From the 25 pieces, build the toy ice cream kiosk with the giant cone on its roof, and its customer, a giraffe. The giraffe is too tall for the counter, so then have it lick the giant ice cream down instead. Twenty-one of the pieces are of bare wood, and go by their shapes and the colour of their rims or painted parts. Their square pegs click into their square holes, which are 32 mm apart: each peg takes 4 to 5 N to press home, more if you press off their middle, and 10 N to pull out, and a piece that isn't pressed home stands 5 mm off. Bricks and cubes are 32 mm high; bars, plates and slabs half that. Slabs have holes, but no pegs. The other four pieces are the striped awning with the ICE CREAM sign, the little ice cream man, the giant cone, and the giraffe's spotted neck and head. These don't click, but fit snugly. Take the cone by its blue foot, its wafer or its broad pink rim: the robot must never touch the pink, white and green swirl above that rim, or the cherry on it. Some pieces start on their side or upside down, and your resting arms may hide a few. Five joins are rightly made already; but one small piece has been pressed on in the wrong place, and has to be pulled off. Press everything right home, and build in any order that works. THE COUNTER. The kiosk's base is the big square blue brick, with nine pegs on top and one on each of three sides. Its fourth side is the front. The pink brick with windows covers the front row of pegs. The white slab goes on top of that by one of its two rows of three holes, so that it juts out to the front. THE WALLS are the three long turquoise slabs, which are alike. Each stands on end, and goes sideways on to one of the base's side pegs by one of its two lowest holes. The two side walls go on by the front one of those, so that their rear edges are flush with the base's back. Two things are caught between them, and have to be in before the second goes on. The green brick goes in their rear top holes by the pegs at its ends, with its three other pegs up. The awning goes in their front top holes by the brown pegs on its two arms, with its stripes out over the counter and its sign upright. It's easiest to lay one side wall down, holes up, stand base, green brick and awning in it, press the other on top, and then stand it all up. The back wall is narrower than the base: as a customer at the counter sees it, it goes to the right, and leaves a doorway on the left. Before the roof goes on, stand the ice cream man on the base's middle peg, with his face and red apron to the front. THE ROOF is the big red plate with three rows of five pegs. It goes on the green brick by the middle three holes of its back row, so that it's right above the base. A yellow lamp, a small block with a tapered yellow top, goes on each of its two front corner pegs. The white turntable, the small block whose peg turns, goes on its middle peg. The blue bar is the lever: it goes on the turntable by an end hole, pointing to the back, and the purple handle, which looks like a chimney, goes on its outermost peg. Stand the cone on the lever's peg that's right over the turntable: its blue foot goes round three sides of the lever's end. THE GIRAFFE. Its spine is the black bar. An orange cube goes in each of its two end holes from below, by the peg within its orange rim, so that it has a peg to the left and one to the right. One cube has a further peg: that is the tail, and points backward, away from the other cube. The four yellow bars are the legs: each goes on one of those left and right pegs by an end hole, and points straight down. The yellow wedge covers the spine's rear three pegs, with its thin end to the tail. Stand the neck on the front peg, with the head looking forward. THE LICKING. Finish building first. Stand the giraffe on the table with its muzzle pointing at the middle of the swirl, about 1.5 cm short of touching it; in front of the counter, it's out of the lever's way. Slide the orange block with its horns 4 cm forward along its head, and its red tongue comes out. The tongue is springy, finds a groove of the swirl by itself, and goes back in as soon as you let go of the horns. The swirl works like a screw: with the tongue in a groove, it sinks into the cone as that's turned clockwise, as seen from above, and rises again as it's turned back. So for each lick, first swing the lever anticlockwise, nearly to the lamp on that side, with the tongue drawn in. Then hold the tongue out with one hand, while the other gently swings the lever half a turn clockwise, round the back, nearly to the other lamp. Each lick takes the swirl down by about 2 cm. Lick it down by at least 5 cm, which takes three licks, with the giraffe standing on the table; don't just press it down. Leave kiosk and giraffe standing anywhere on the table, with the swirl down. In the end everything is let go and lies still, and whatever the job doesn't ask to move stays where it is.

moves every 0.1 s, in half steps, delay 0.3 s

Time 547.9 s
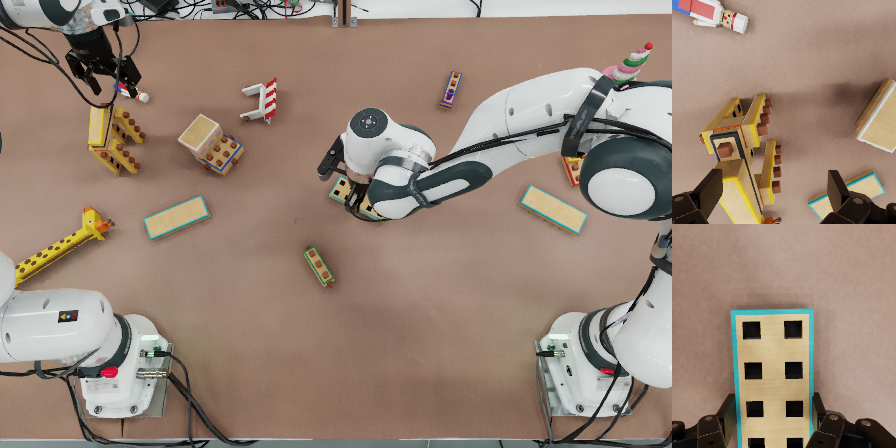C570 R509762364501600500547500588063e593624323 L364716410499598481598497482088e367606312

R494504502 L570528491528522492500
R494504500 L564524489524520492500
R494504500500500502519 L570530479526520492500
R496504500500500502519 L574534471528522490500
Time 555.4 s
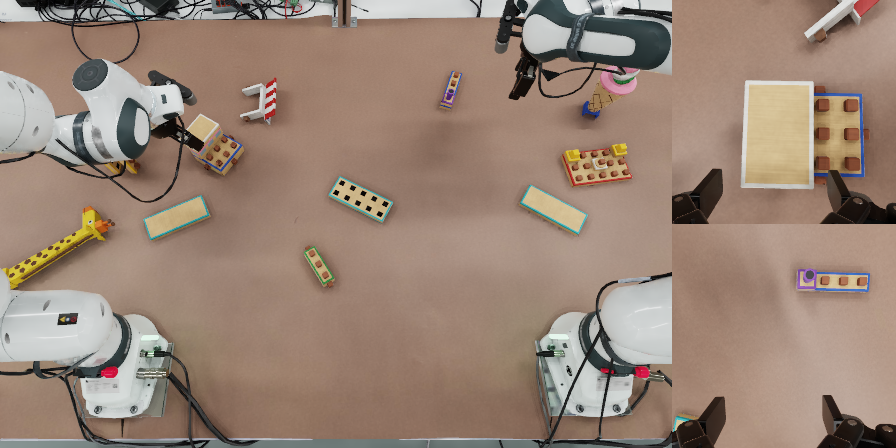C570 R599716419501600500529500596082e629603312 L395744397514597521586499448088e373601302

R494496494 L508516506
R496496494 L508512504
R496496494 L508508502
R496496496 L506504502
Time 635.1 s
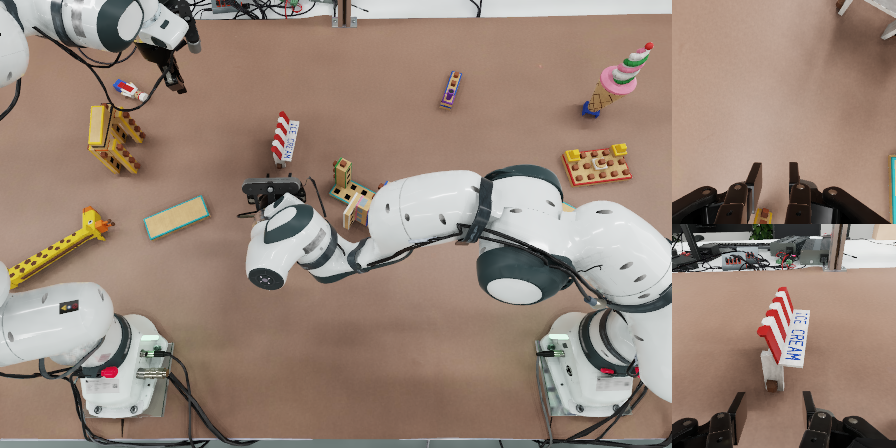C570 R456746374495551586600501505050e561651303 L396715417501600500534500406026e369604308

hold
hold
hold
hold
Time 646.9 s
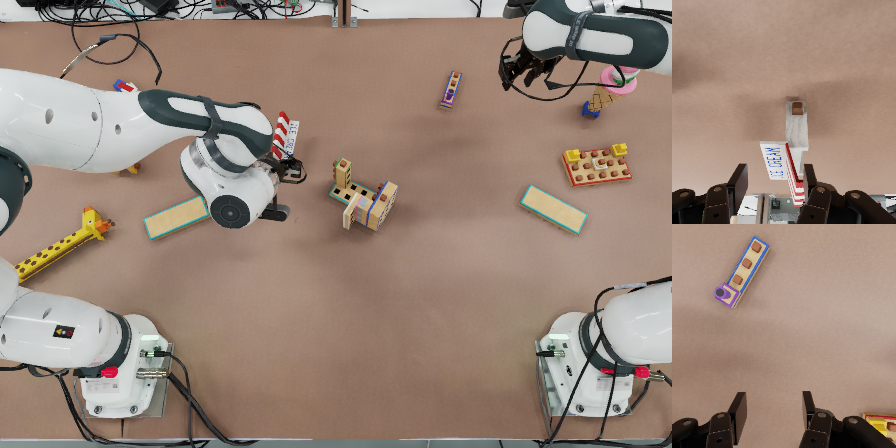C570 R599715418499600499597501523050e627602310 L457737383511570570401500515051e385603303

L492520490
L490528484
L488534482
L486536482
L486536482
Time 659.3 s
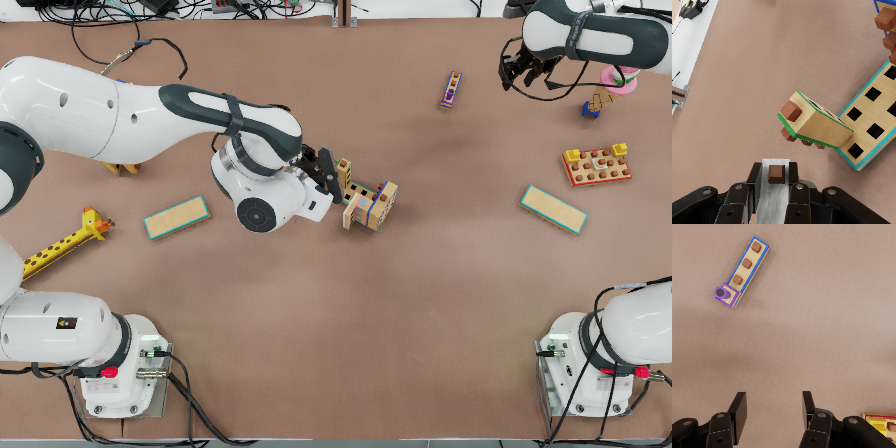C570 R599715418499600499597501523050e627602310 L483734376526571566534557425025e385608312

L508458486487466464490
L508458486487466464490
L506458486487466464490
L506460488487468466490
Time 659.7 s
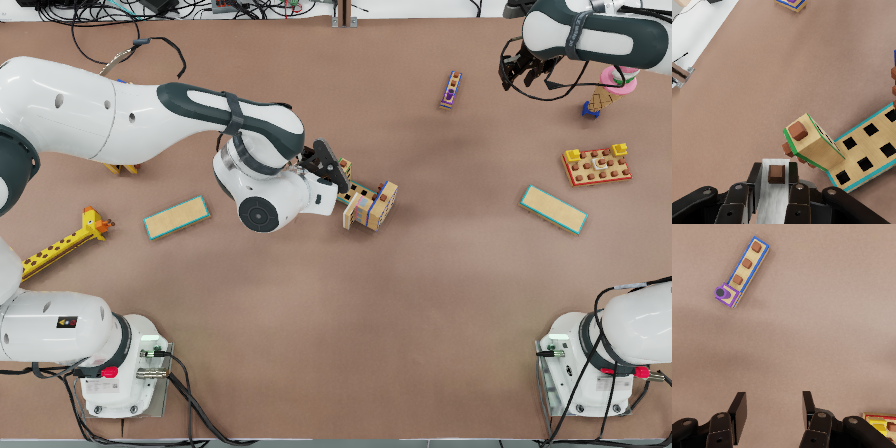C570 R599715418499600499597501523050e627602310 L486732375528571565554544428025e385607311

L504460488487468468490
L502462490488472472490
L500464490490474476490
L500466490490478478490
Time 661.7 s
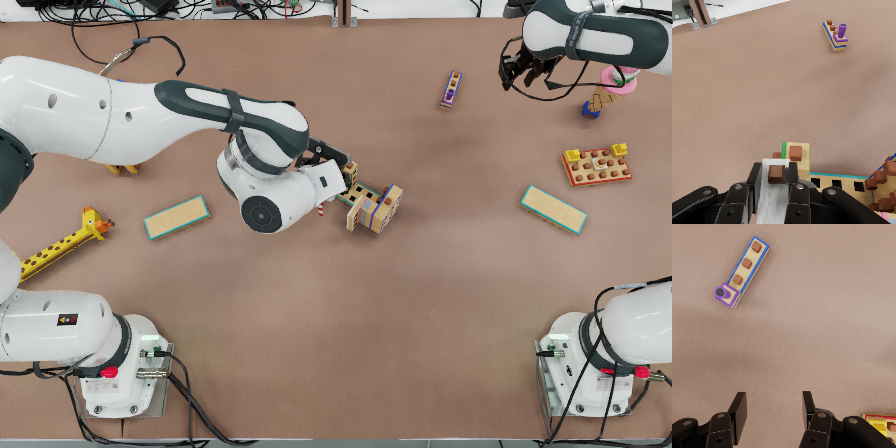C570 R599715418499600499597501523050e627602310 L492728371533571563588501453025e385607312

hold
hold
hold
hold
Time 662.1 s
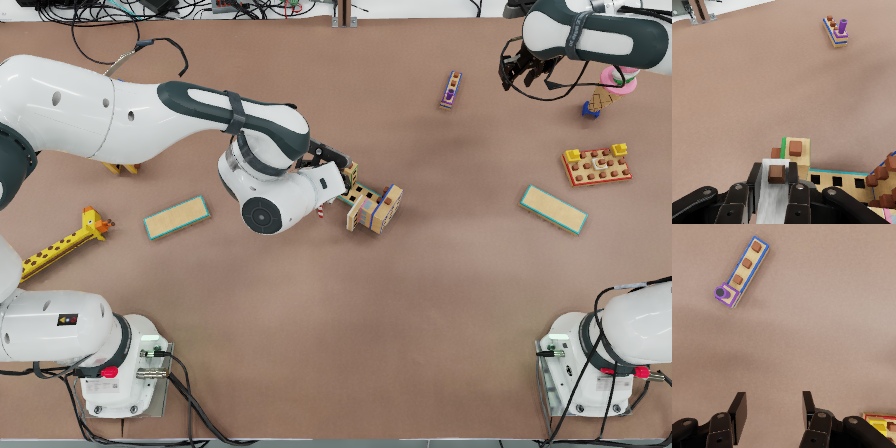C570 R599715418499600499597501523050e627602310 L492730370533571562588501453025e385608313

hold
hold
L496502498
L496502498
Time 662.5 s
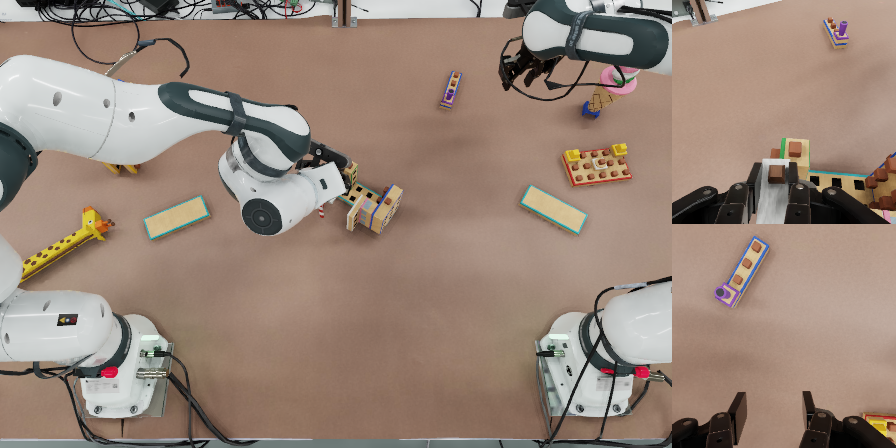C570 R599715418499600499597501523050e627602310 L492730370533570563588500453025e385608313

L496502498
hold
hold
L504500496502504502490
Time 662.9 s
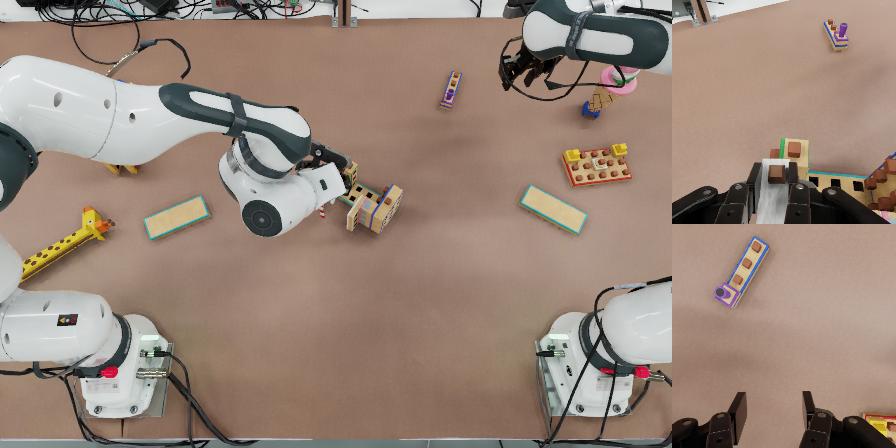C570 R599715418499600499597501523050e627602310 L492730370533570563589500454025e385608313

L510500494502508500490
L514500490504510500490
L518500490502510500490
L516500490500508500490
L512502494500506500490
L510502500
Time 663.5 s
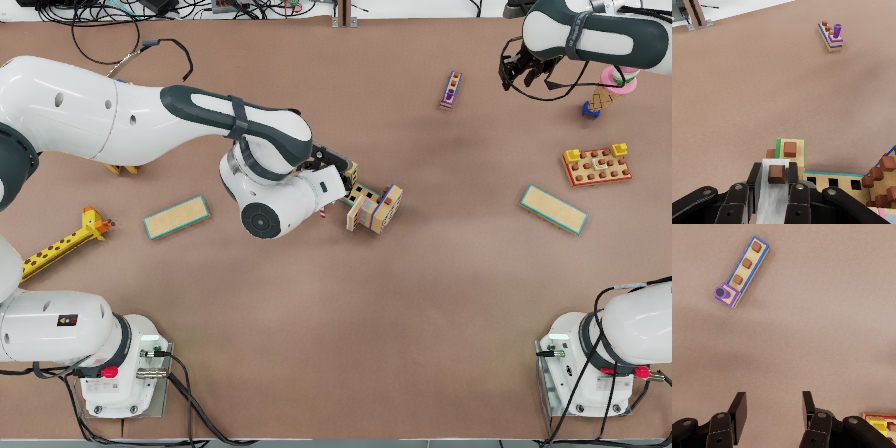C570 R599715418499600499597501523050e627602310 L494730369535569563587501450025e385608313

L508502502
L508502504
L508502506
L510500506
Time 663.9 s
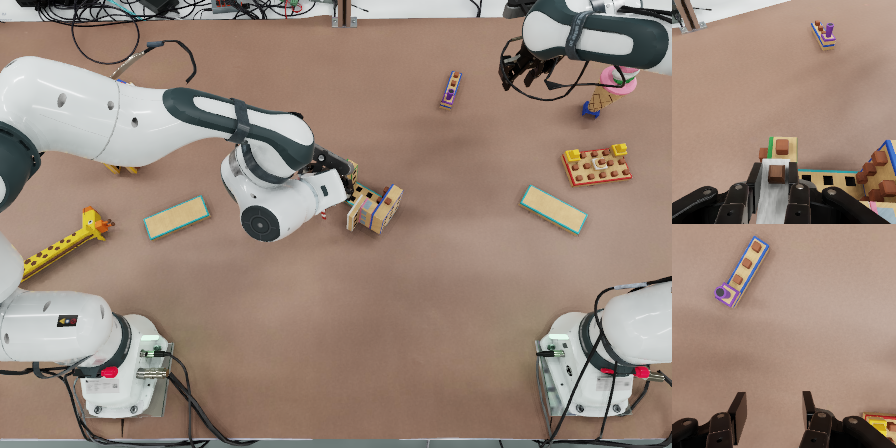C570 R599715418499600499597501523050e627602310 L494730368537569563586502449025e385608314

L510500506
L510498506
L510496506
L510496506
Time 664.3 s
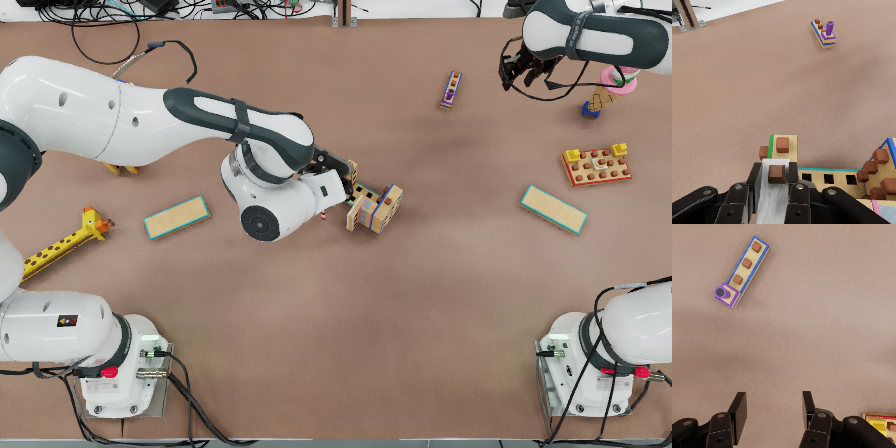C570 R599715418499600499597501523050e627602310 L494731368536569562586501448025e385609314

L510496506
L510496506
L510496506
L510496506
L506498504
L504500502
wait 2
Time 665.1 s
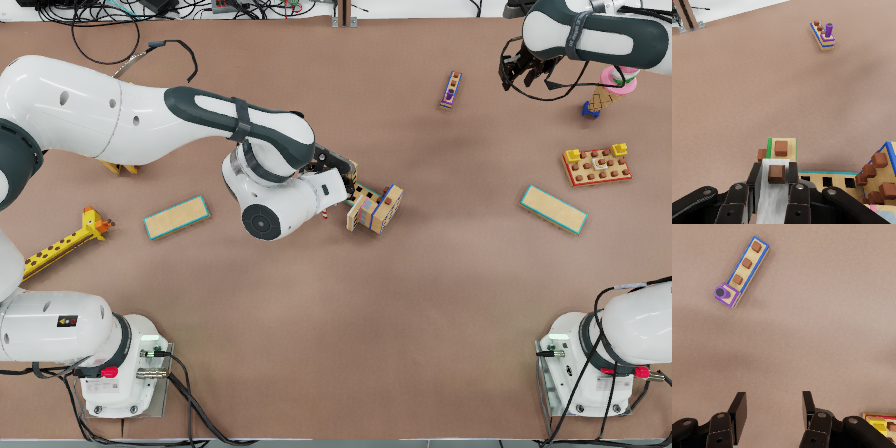C570 R599715418499600499597501523050e627602310 L495730369537569563586501449025e386609314

hold
L504504502
L506508504500504502490
L504508504
L504508504
L502506502
L500506502
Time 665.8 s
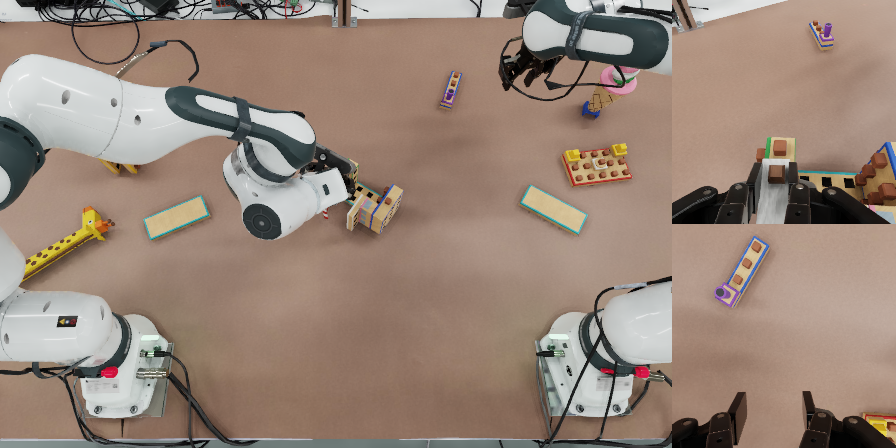C570 R599715418499600499597501523050e627602310 L496731369537569562585501448025e386610315

L500504502
hold
L500502500
L500502500
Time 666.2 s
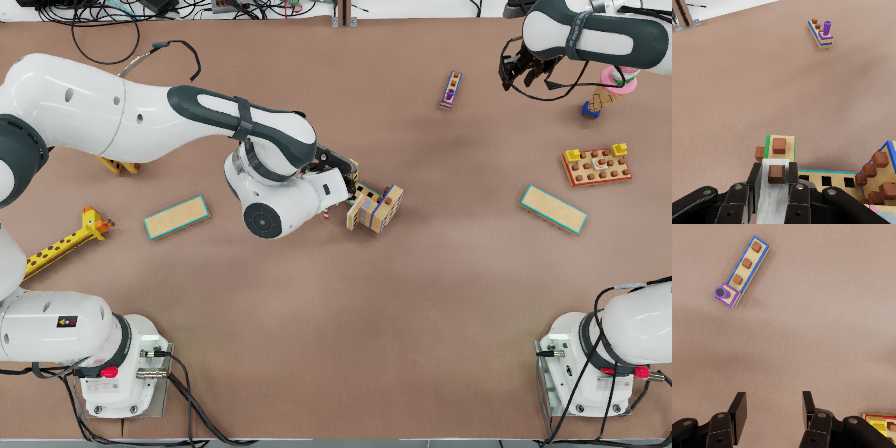C570 R599715418499600499597501523050e627602310 L496732369538569562585500448025e386610316

hold
L500502502
L500502502
L500502502
L498502502
L498502502
L498502502
L500502500
L500502500
hold
L500502500
hold
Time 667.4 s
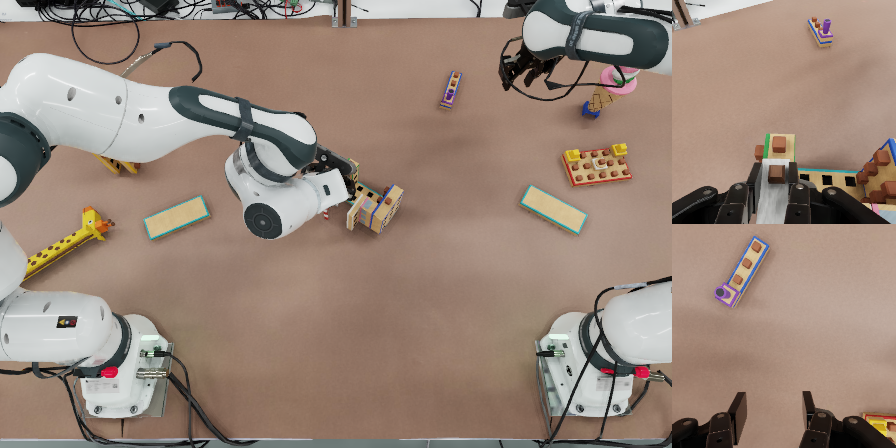C570 R599715418499600499597501523050e627602310 L496733369538569562585501447025e386611317

hold
L500502500
L500504500
L500504500
L498506502
L498508502
L498512502
L498514500
L500514500
L500514500
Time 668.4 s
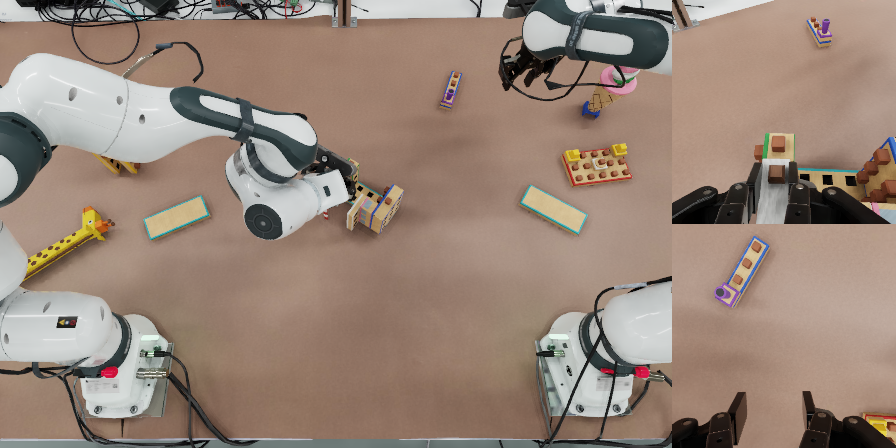C570 R599715418499600499597501523050e627602310 L496733370538569562585502447025e386611317

L500516498
L500520498
L500520498
L498520498
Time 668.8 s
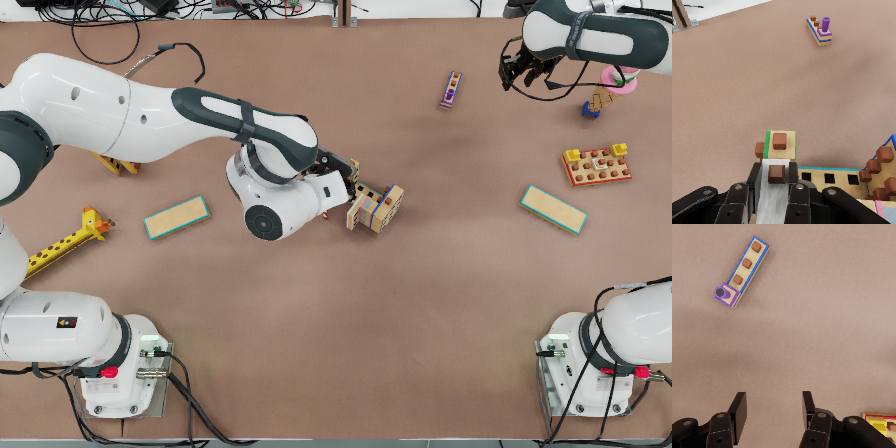C570 R599715418499600499597501523050e627602310 L496734370538569562584502446025e386612318

L498520498
L498520498
L498520498
L498520498
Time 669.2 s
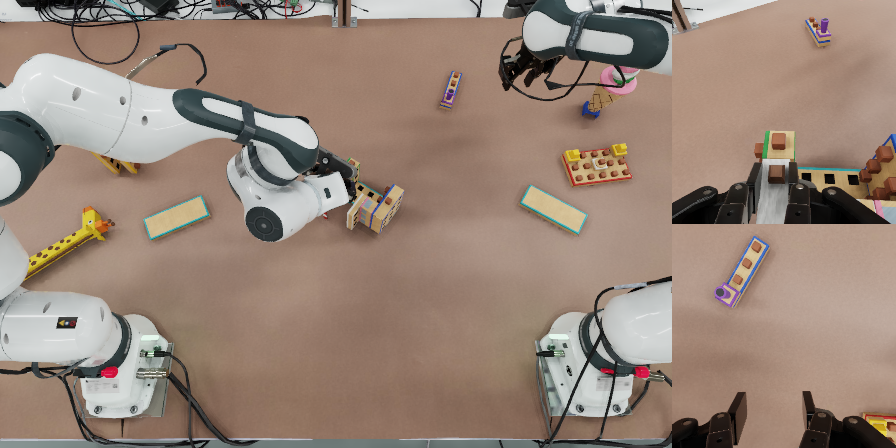C570 R599715418499600499597501523050e627602310 L496734370538568563584503446025e386612318

L498520498
L498520498
L500510500498498498490
L502500502500498500490
L500496502
L500492502
L500488500
L500484500
L502488504512500490490
L504490508526502480490
L500494506524502480490
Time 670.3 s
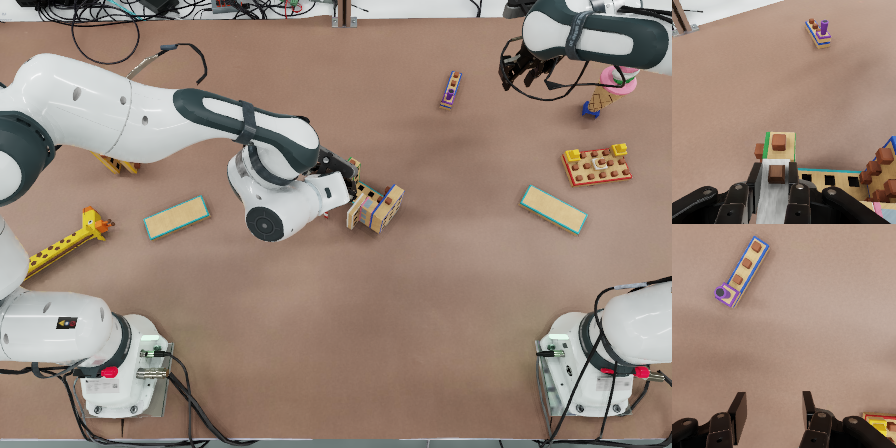C570 R599715418499600499597501523050e627602310 L497733370538568563584503446025e387612318

L498502500526500478490
L498504502528502474490
L496502500522500478490
L492506494510498486490
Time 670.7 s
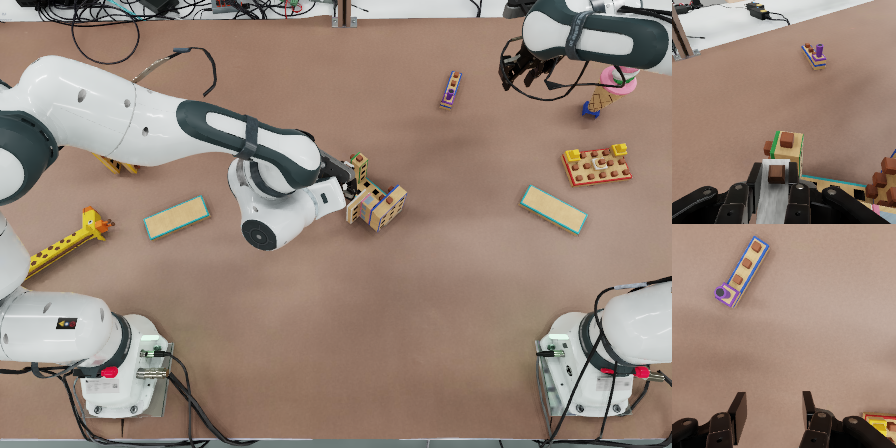C570 R599715418499600499597501523050e627602310 L499732373545555570583504444025e387613319

L488508492502498494490
L488508492
L486508492
L486508492
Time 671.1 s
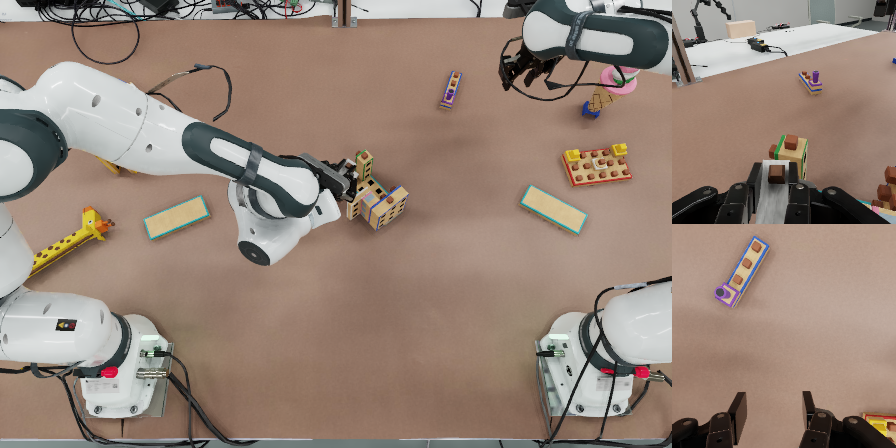C570 R599715418499600499597501523050e627602310 L500731374549544575582504444025e388615321

L486508490
L486508490
L486508490
L486508490
L486508490
L486508490
L488508490
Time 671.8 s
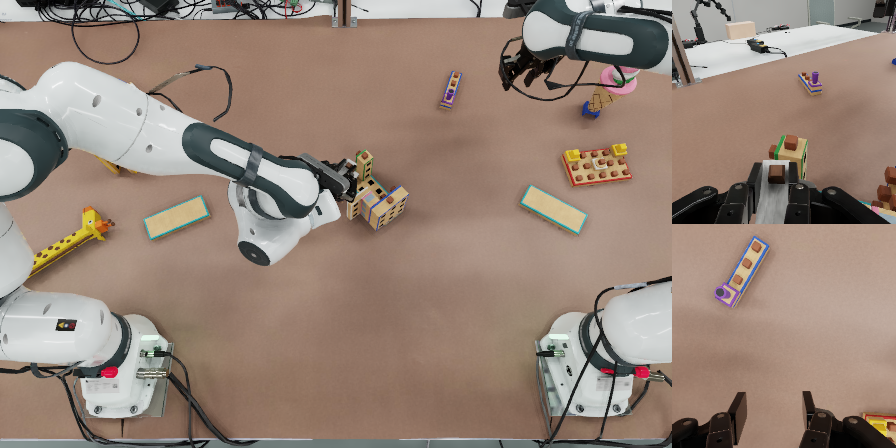C570 R599715418499600499597501523050e627602310 L500731374550543575582503444025e388615321

L490508490
L490508490
L490508490
L490508490
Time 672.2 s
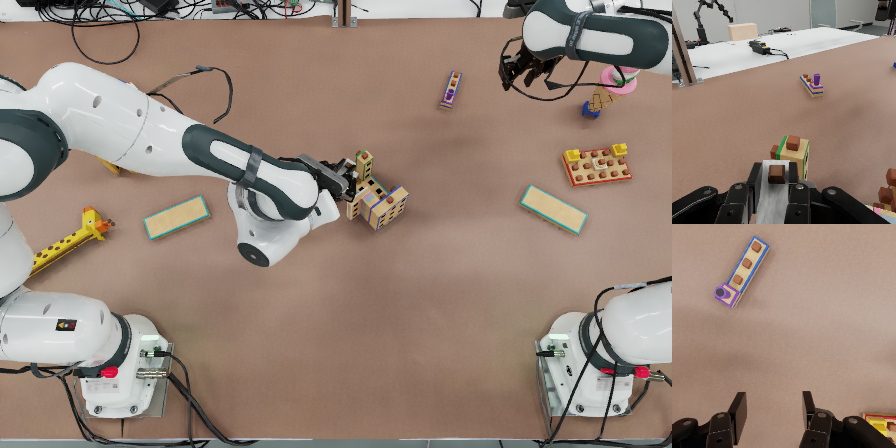C570 R599715418499600499597501523050e627602310 L499731374550543576583502444025e388615321

L490508490
L490508488
L490508488
L490508488
L492500490
L492492490496504502490
L500494498496512502490
L508496504496522502490
L516496514496530500490
L518498524494530500490
L518498528496526502490
L519496532498520502490
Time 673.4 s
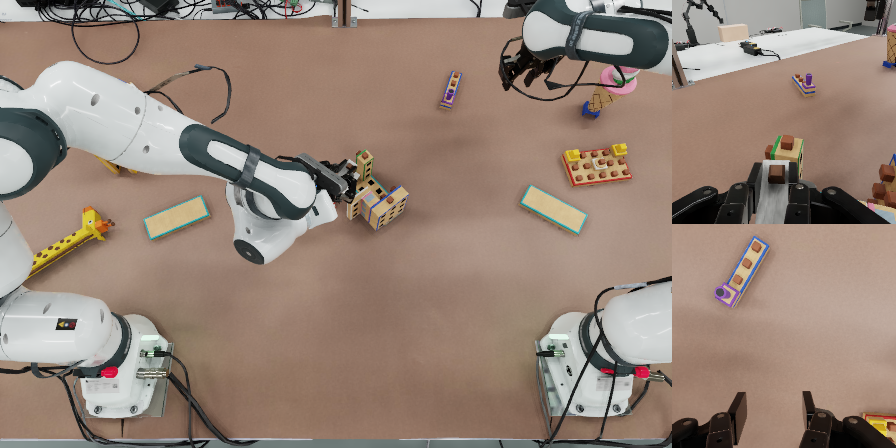C570 R599715418499600499597501523050e627602310 L501732373556542571578502437025e387615322

L522496530498518500490
L520496526498512500490
L518496524498510500490
L516496524498510500490e445554561
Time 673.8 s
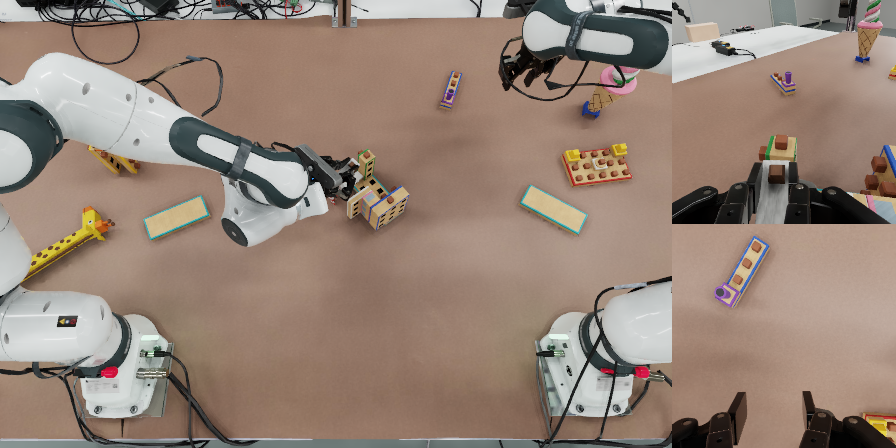C570 R599715418499600499597501523050e627602310 L502732375565544563569502428025e384616324

L514498520500508500490e433564571
L512502520500508500490
L510504522
L510506520
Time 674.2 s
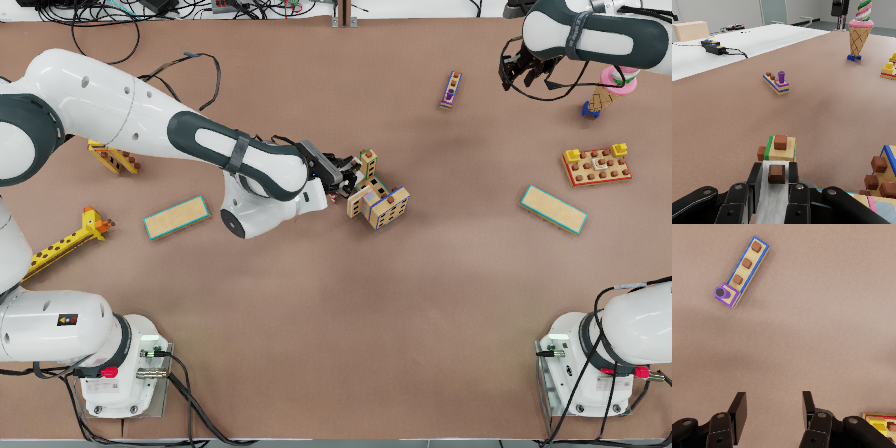C570 R599715418499600499597501523050e627602310 L503732376567544560567501425025e382619327

L512506518
L512508518
L510508516
L510508514
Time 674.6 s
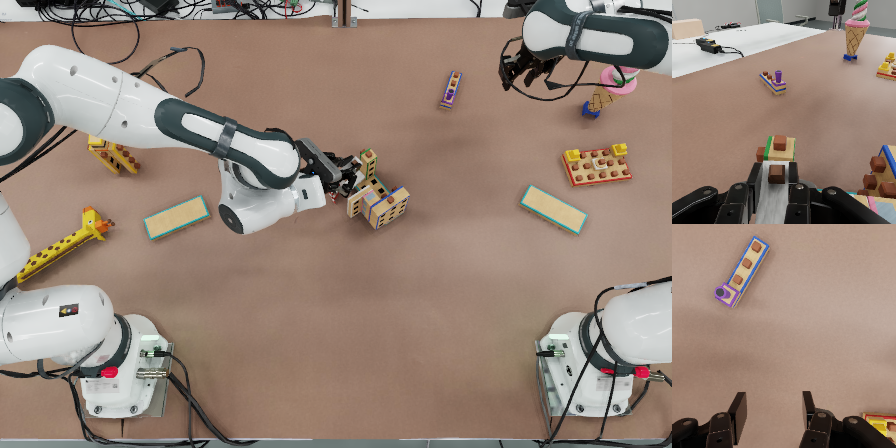C570 R599715418499600499597501523050e627602310 L503732376568545559566499425025e375624333

L508508514
L508508514
L508508514
L506508514
